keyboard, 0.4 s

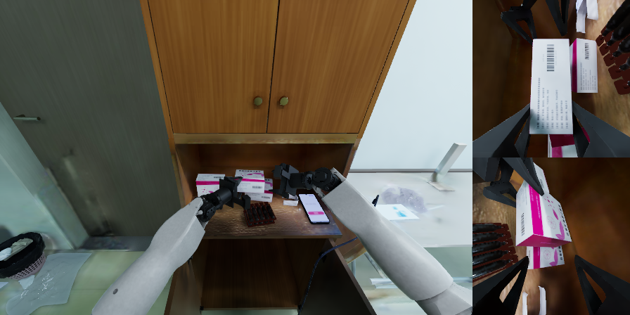R 153 461 582, -65 48 58, 24 -60 76, 78. L 18 471 574, 61 14 78, 0 98 -17, 52. Base. Camera 582, 0 51 86, 100 0 0

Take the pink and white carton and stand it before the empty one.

R> a25 r10 s50 i6 q10 z2 L> a12 r8 s39 k15 q2 j1 x3
